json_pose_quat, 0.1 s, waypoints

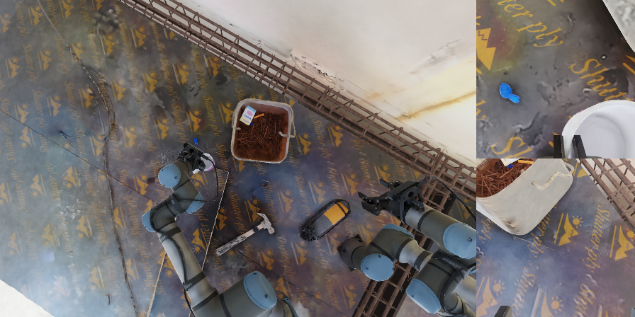R 370 -368 422, 49 1 -87, -2 -100 -2, 87. L 821 128 161, 17 -32 -93, -88 -47 0, 8. Camera 637 19 1281, 7 -4 -100, -51 -86 0
{"right": {"position": [0.370, -0.368, 0.422], "rotation": [0.008, -0.967, 0.014, -0.254], "gripper": 0.087}, "left": {"position": [0.821, 0.128, 0.161], "rotation": [0.094, 0.844, -0.505, 0.156], "gripper": 0.008}}

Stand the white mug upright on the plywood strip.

{"left": {"position": [0.735, 0.159, 0.156], "rotation": [0.104, 0.808, -0.559, 0.154], "gripper": 0.000}}
